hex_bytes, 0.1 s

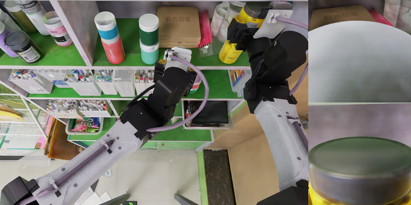R 276 346 419, 1 -5 100, 100 0 -1, 70. L 71 429 320, 28 29 92, 96 0 -29, 63. Camera 1044, 0 91 42, 100 0 0

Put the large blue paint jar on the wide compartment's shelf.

800800800800800800AFF7FD7FF807800800800C42
